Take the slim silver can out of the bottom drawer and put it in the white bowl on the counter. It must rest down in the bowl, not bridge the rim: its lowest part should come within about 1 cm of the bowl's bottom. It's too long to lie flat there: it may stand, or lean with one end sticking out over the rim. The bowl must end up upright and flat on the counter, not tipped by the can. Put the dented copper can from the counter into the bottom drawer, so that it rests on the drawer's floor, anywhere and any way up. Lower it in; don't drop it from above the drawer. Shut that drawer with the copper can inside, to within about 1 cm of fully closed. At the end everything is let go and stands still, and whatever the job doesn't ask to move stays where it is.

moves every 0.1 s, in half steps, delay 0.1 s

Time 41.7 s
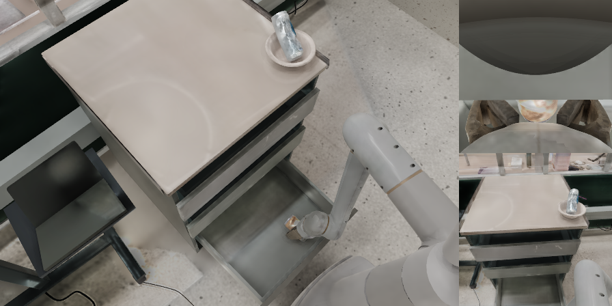C563 R571881352481595523574499567098e604738388

R496500504
R498500504
hold
hold
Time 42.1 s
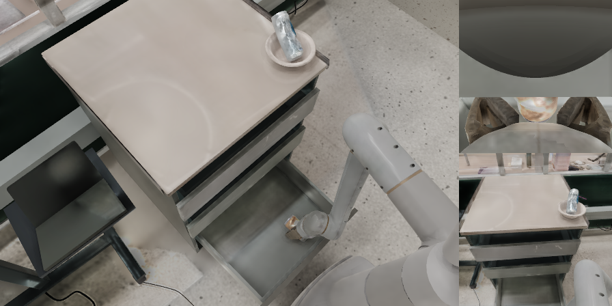C563 R571881353481595523574499567099e604737388

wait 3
R502478500
R502456498
R504424496498500500500
R509404493
R521394492498500500483
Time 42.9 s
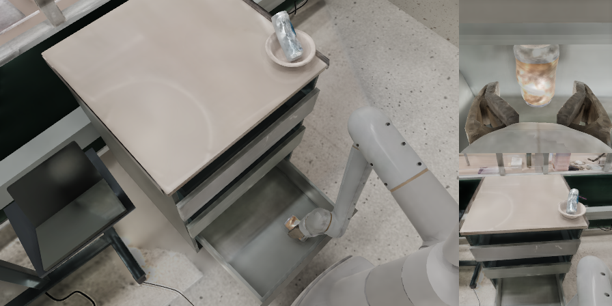C563 R573870351482596522574499567099e605727388

R535394485498500498483
R545402480500500498473
R550412476500498500481
R552436472498498500478
